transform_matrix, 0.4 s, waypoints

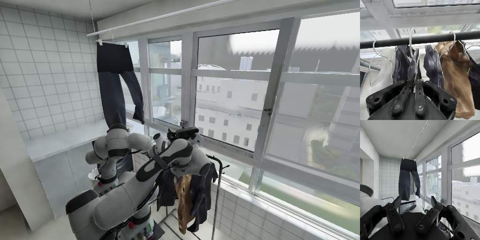R 283 -252 1719, 39 90 17, 92 -39 0, 88. L 562 31 1267, 61 -1 -79, -3 -100 -1, 5. Camera -332 -856 2101, 69 63 -35, 68 -73 1
right matrix: -0.067 0.919 0.389 0.283 -0.160 -0.395 0.905 -0.252 0.985 -0.002 0.173 1.719; gripper: 0.088
left matrix: 0.792 -0.026 0.609 0.562 -0.028 -1.000 -0.006 0.031 0.609 -0.012 -0.793 1.267; gripper: 0.005

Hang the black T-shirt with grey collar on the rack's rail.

right matrix: -0.068 0.919 0.388 0.283 -0.159 -0.394 0.905 -0.252 0.985 0.000 0.173 1.720
left matrix: 0.769 -0.036 0.638 0.594 -0.030 -0.999 -0.020 0.018 0.638 -0.004 -0.770 1.267; gripper: 0.000
